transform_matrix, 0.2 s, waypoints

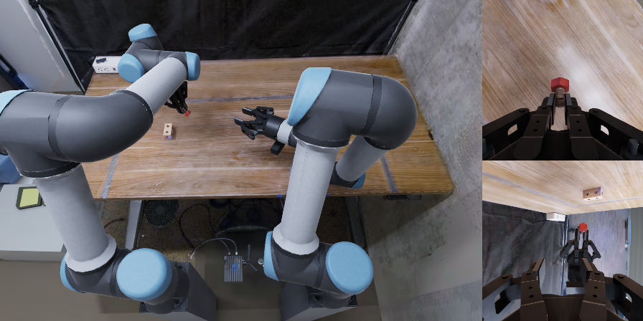R 503 -5 193, 57 81 -17, -82 58 0, 42. L 591 219 149, -19 -25 -95, -81 59 1, 11. Camera -145 -2 947, 53 1 -85, -3 -100 -3
right matrix: -0.101 -0.818 0.566 0.503 -0.140 0.575 0.806 -0.005 -0.985 0.002 -0.172 0.193; gripper: 0.042
left matrix: -0.554 -0.810 -0.193 0.591 -0.770 0.587 -0.251 0.219 0.316 0.010 -0.949 0.149; gripper: 0.011

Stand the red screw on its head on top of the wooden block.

right matrix: -0.096 -0.817 0.568 0.498 -0.134 0.576 0.806 -0.018 -0.986 0.001 -0.165 0.199; gripper: 0.043
left matrix: -0.576 -0.815 0.064 0.593 -0.810 0.579 0.094 0.258 -0.114 0.003 -0.994 0.137; gripper: 0.000
